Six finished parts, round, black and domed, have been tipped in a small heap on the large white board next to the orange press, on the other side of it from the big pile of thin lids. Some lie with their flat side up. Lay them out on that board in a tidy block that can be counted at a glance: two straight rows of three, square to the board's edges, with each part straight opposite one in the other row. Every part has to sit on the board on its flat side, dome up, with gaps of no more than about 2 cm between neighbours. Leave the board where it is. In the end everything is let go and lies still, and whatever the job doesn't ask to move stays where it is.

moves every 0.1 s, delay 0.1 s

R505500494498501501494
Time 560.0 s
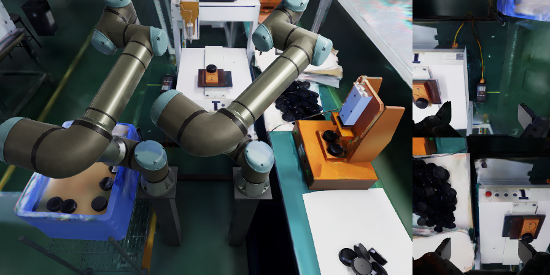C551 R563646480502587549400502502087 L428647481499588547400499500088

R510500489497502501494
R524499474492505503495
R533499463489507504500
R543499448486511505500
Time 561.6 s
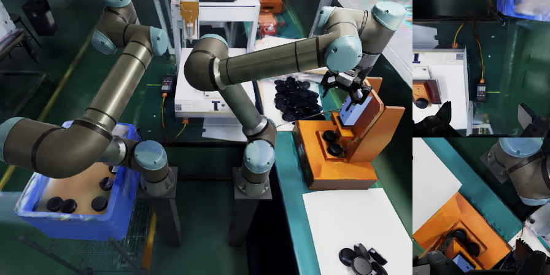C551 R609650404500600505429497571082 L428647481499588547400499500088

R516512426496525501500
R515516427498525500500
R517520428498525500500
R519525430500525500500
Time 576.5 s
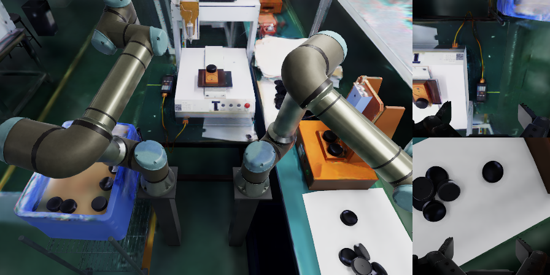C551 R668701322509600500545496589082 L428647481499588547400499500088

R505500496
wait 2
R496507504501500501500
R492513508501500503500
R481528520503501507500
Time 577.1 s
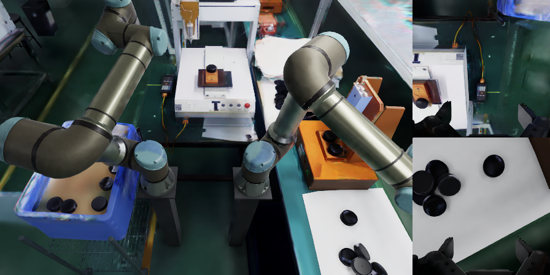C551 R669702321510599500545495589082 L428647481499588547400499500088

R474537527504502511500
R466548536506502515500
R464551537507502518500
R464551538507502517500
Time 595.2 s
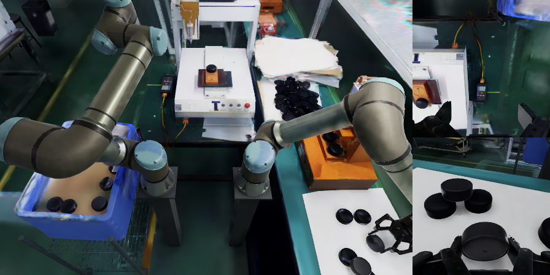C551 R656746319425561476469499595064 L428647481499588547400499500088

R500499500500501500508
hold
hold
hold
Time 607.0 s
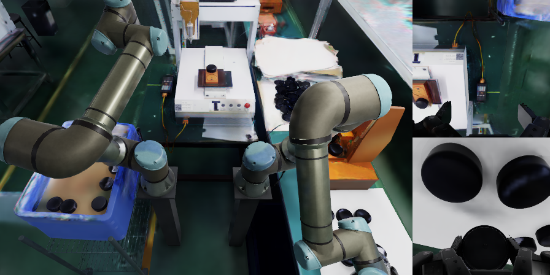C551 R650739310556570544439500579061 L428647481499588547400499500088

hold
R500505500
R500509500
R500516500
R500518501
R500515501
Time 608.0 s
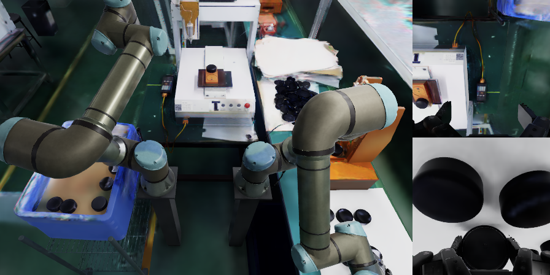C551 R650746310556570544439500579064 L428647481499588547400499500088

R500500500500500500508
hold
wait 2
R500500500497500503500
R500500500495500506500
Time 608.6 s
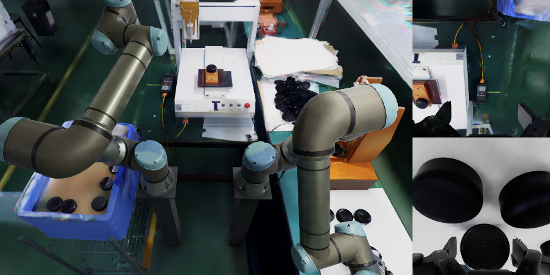C551 R650747310556570543439500579075 L428647481499588547400499500088

R499500500489500514500
R499500500485500520500
R499499500479500527500
R499500500477500530500
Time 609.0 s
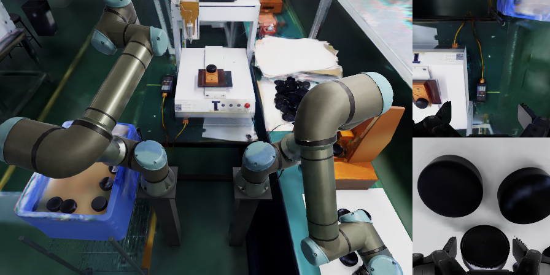C551 R650747310541585532439500579075 L428647481499588547400499500088

R500499499475500532500
R500499498474500533500
R500499498474500533500
R499500498475500533500
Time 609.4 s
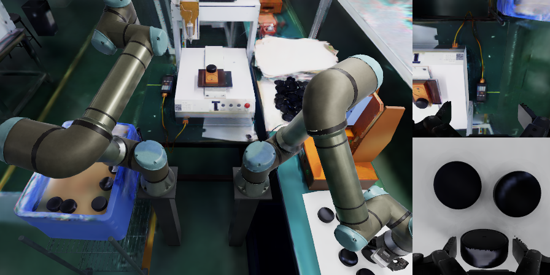C551 R650747310503600502439500579075 L428647481499588547400499500088

R498501499475500532500
R498501499475500532500
R498501499477500530500
R499501499480500527500
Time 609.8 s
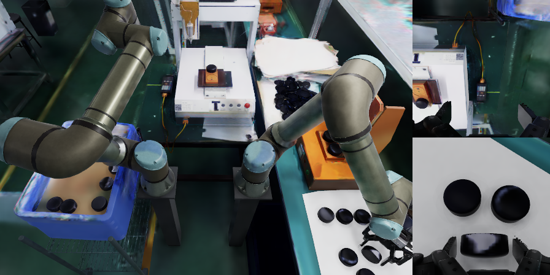C551 R649747309463589472439500579075 L428647481499588547400499500088

R499500499486500518500
R500501500491500512500
R500500500496500505460
R500501500498500503460
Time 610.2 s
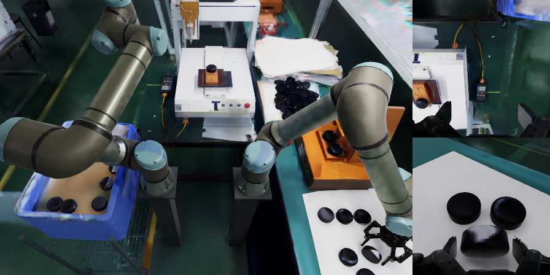C551 R649747309445572458439499579074 L428647481499588547400499500088

R499500500500500500460
R499501500500500500460
R500501500500500500460
R500500500500500500460
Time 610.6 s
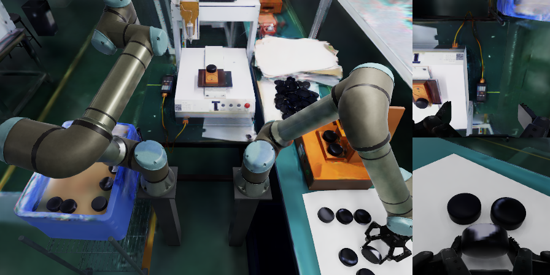C551 R649747309444571457439500579061 L428647481499588547400499500088

R500496500
R500492500501500500490
R501487502507499496490
R502484503512498493490
R503485508520497487490
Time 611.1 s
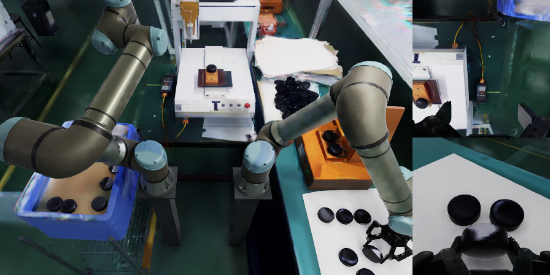C551 R649744310446574460438497579061 L428647481499588547400499500088

R505486512524496485490
R507489516529494480490
R509490518531493478490
R509493520532493475490
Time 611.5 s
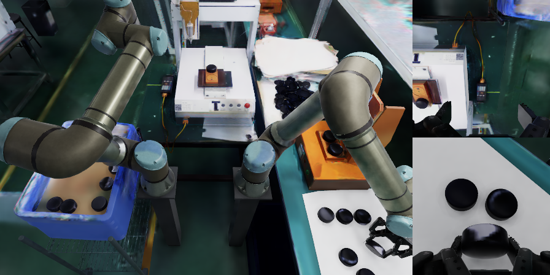C551 R651740314465592485432486573061 L428647481499588547400499500088

R509493520531493475490
R508496520530492474490
R508497520530492473490
R509501521529492472490
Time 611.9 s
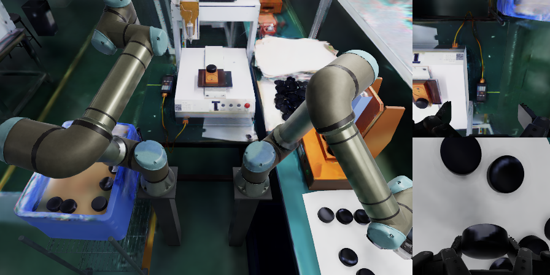C551 R654738321496598521421484559061 L428647481499588547400499500088

R509503521529493471490
R508509518525494473490
R506513515522495476490
R504513510514497484490
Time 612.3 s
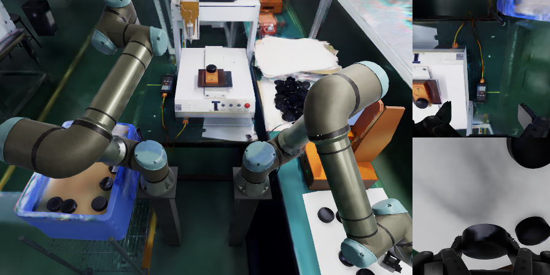C551 R657739328525581554413495548061 L428647481499588547400499500088

R502511506509498489490
R500506502504499496490
R500503501
hold
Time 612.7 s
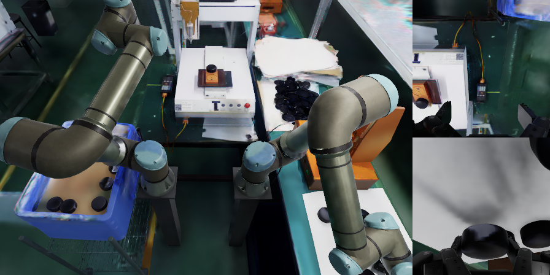C551 R658743330533571563411500546061 L428647481499588547400499500088

hold
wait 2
R500505500
R500510500
R500516500
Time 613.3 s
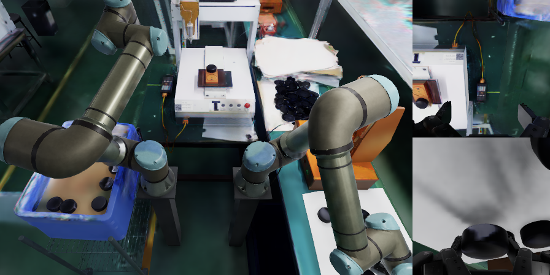C551 R658744330532570563411500546061 L428647481499588547400499500088

R499518501
R499515501
R499510501
R500505501500500500514
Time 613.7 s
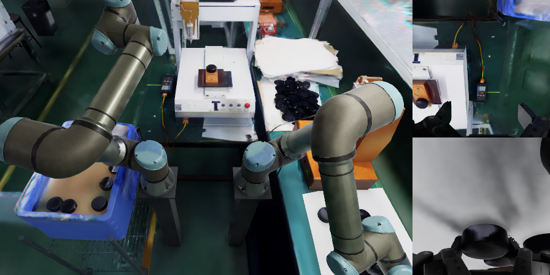C551 R658749330532570563411500546061 L428647481499588547400499500088

R500503501500500500508
R500501500500500500508
hold
hold
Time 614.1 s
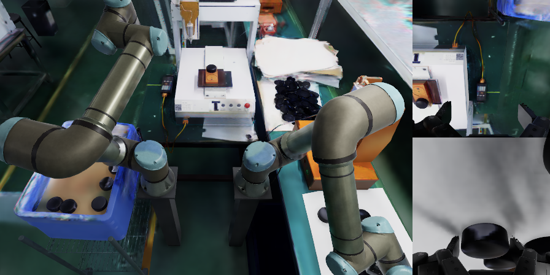C551 R658750331532571563411500546069 L428647481499588547400499500088

hold
R498493497
R496486494
R488476485493499502500
R482470478486498504500
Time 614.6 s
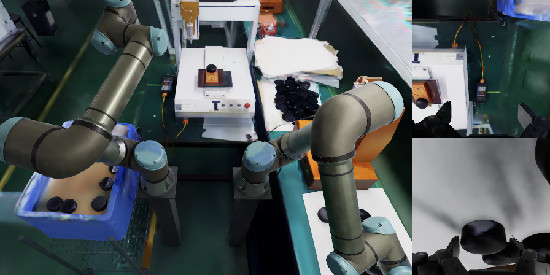C551 R657747329532571563411500546068 L428647481499588547400499500088

R471472473476497509513
R466478472471496512513
R461484472467495514512
R461485472467494514500
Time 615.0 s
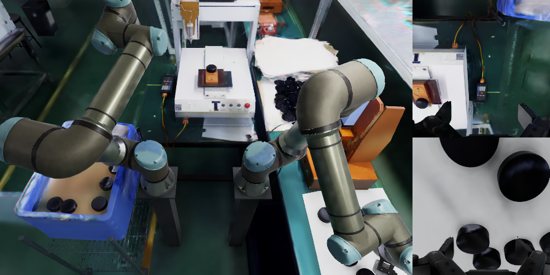C551 R649739321523586545409502542081 L428647481499588547400499500088

R461487474471495513500
R463488475474496512500
R472491481483497509500
R480492487489498506500
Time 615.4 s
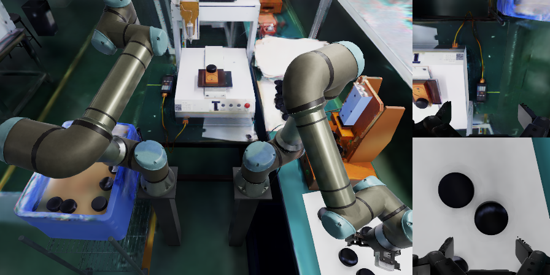C551 R633734311504600507406501535082 L428647481499588547400499500088

R491496494496499502500
R497497497
R500499499
hold
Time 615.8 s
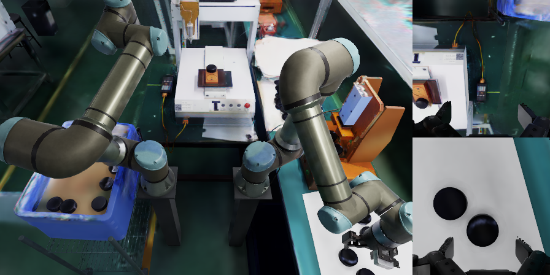C551 R629733308500600501406500534082 L428647481499588547400499500088

hold
R500506500500501500500
R500514499
R500530499500506500500
R500540499500508500500
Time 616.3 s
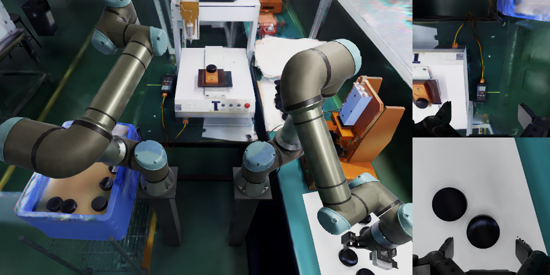C551 R630736308500600501406500535082 L428647481499588547400499500088

R500542500500507500500
R500536500500503500500
R500524501
R499516501
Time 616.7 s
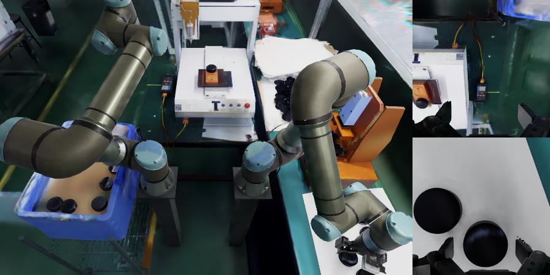C551 R630749308500600500409500541082 L428647481499588547400499500088

R499507501500501500460
R500504500500500500460
R500501500500500500460
R500501500501500500460
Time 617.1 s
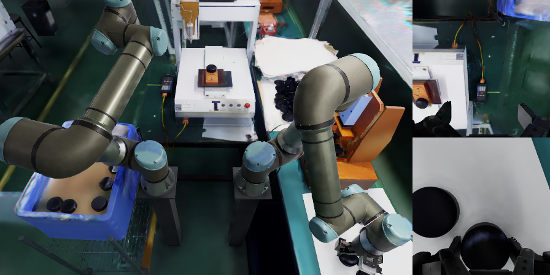C551 R630752308500600500409500542063 L428647481499588547400499500088

R500500500501500500460
R500500500500500500460
R500495500500500500460
R500490500
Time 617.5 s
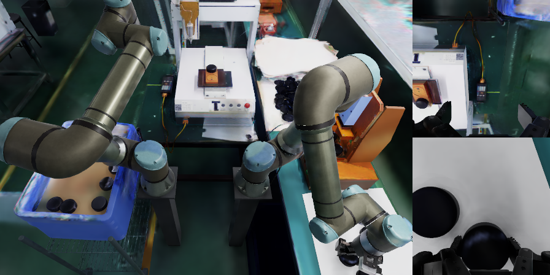C551 R630752308500600501409500542062 L428647481499588547400499500088

R501477504500503500490
R503468506500506500490
R511467523500515500490
R518473538500521500490
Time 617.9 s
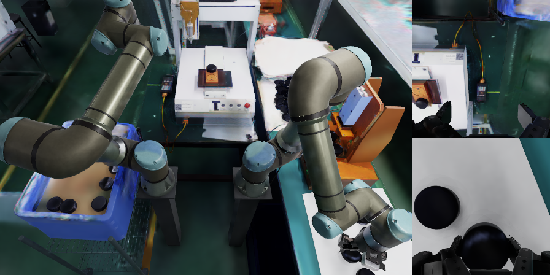C551 R630744310500600501411500546062 L428647481499588547400499500088

R522489550500525500490
R521502549500524500490
R514514534500517500490
R509516519500510499490
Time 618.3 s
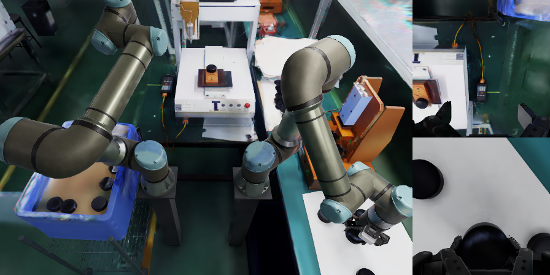C551 R637741326501600501428500570062 L428647481499588547400499500088

R502511506500503500490
R501505503
hold
hold
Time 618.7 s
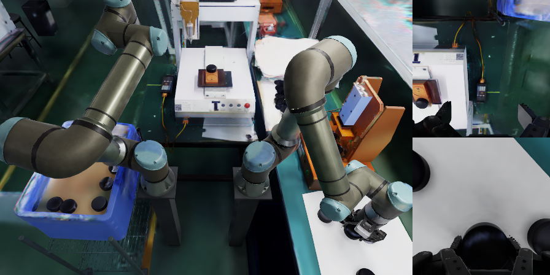C551 R639744330501600501432500573062 L428647481499588547400499500088

hold
R500505499
R500509499
R500516500
R500518501499500501490
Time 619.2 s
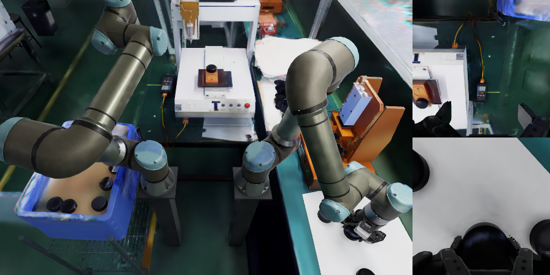C551 R639746329501600501432500573062 L428647481499588547400499500088

R500516501
R500510500
R499504500500500500514
R499502500500500500507
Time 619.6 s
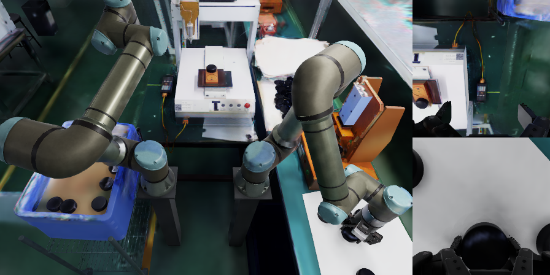C551 R639751329500600500432500573062 L428647481499588547400499500088

R499501501501500500507
hold
hold
hold
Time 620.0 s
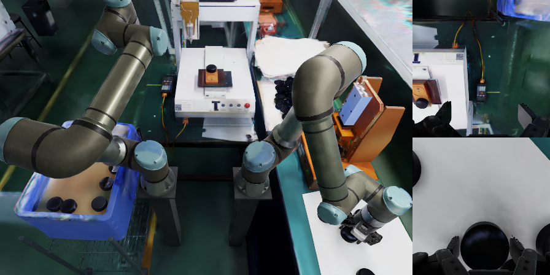C551 R639752329500600501432500574069 L428647481499588547400499500088

hold
R500492500
R500484500
R501472492499505502500
R502466484499510503500
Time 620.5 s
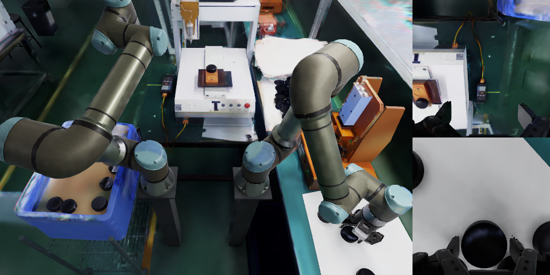C551 R639748329500600501432499574069 L428647481499588547400499500088

R504468465498522507513
R505474452498529510513
R506482441497536512512
R505486441496536512500
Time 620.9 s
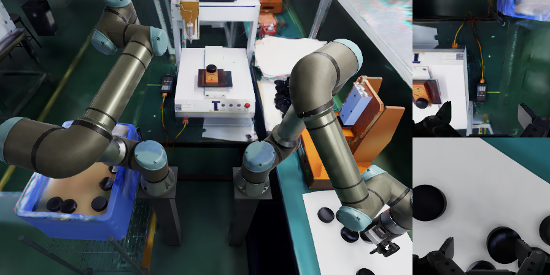C551 R640738316490600500455496589081 L428647481499588547400499500087

R505489444495532511500
R505490446495528510500
R504492461496518507500
R502495472497512504500
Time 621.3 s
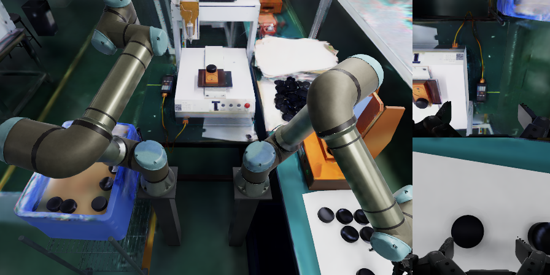C551 R642733296477597500493498600082 L428647481499588547400499500087

R501498489499504502500
R500499495
hold
hold
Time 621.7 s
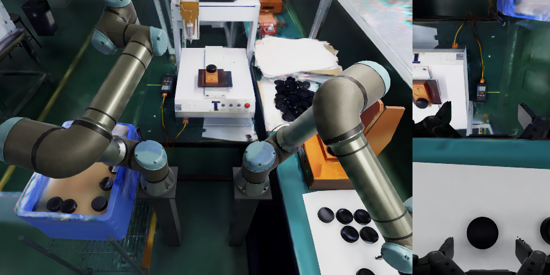C551 R643732291475597500499500600082 L428647481499588547400499500087

hold
R499507500500502500500
R498515499500504500500
R495530499500511500500
R493538499500516500500
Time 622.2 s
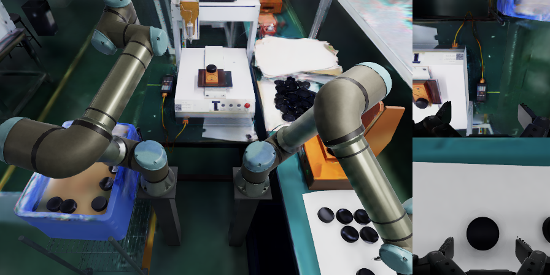C551 R642736291475597501503500600082 L428647481499588547400499500087

R491540500500513500500
R492535501500507500500
R493525502
R496517501
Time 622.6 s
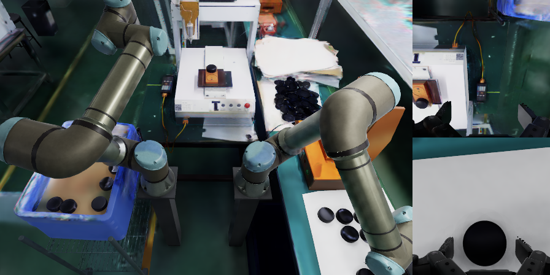C551 R640748291475597504516500599082 L428647481499588547400499500087

R498508500500500500460
R499504500500500500460
R499501501500500500460
R499501501501500500460
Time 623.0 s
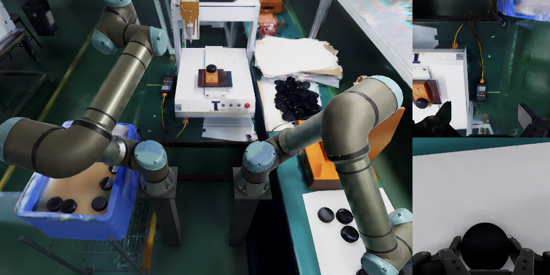C551 R639751291475597504517500599063 L428647481499588547400499500087

R499501500501500500460
R499501500501500500460
R499496500500500500460
R500492500
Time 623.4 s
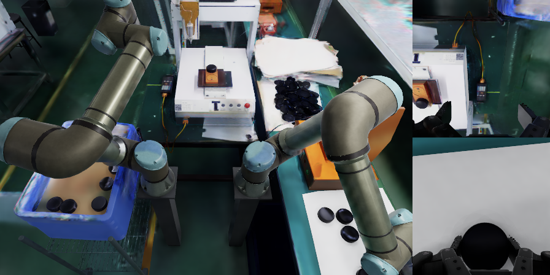C551 R639751291475597505517500599062 L428647481499588547400499500087

R498481503500502500490
R498472504500504499490
R491471520499510499490
R485476533499515499490
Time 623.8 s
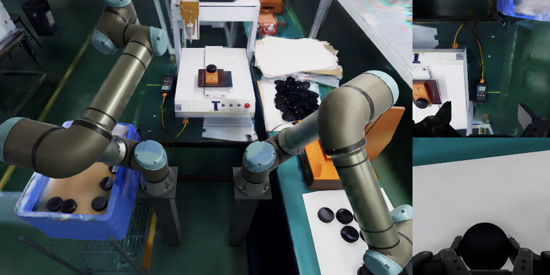C551 R638746292475597506519499598062 L428647481499588547400499500087

R477483549499523499490
R476486553500527499490
R473493557500529499490
R473496557500529500490
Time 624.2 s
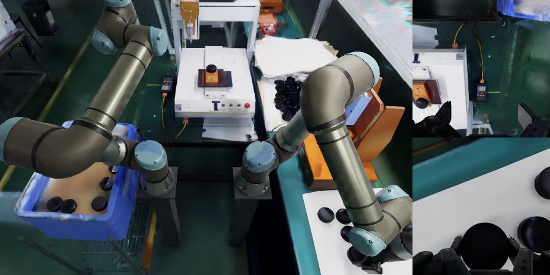C551 R630739309479597512547500589062 L428647481499588547400499500087

R475505552500525500490
R479511545500521500490
R486515530500512500490
R492513518500507500490
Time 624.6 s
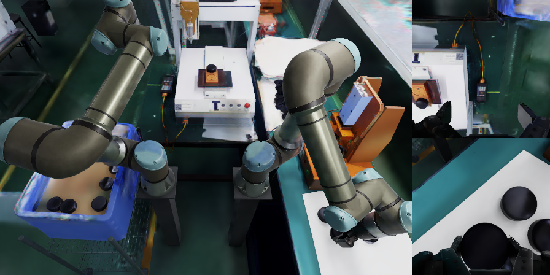C551 R621741327483597518570500571062 L428647481499588547400499500087

R497507506
R499503503
hold
hold
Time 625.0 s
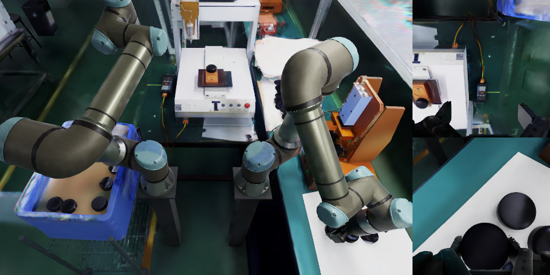C551 R620744330483597518573500568062 L428647481499588547400499500087

hold
R501505500
R501509500
R501516500
R500518501
R500516501
R500510500
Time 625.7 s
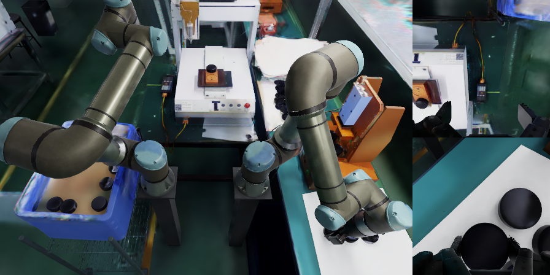C551 R620749330483597518573500568062 L428647481499588547400499500087

R500505500501501500514
R500503500501501500508
R500501500500500500508
hold
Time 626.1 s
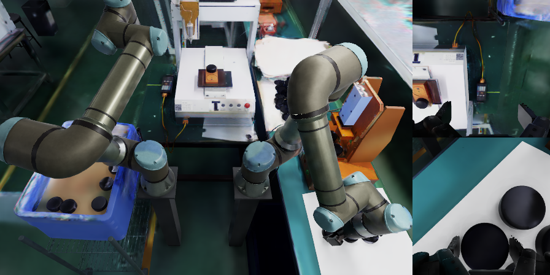C551 R620751330483597519574499568068 L428647481499588547400499500087

hold
hold
hold
R501494500
R501487499
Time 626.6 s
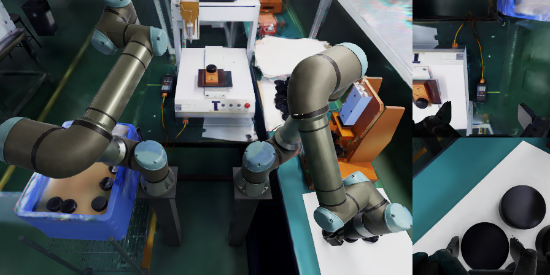C551 R620751330483597519573500568069 L428647481499588547400499500087

R508472496499500499500
R514461494498500498500
R530452492494500495518
R541452492492500493518
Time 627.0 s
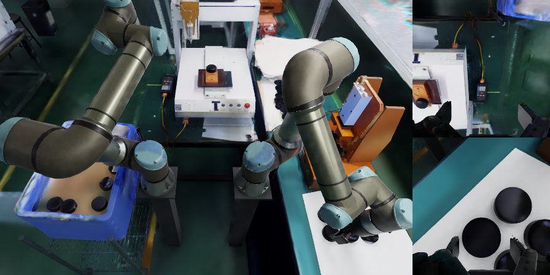C551 R623741329485597517573500568070 L428647481499588547400499500087

R552453491490501491517
R553455491490501491500
R549460493491500492500
R544464493493500493500
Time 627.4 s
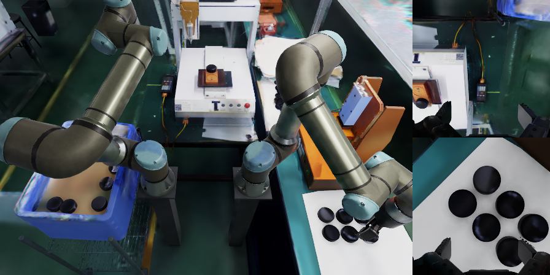C551 R641724326495600505573500568087 L428647481499588547400499500087

R531475495496500496500
R521483497498501498500
R509494499
R504497499
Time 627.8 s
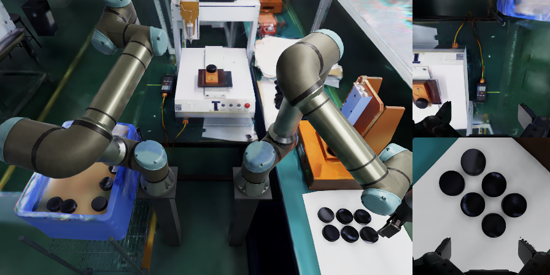C551 R651715324500600500573500568087 L428647481499588547400499500087

hold
hold
hold
hold
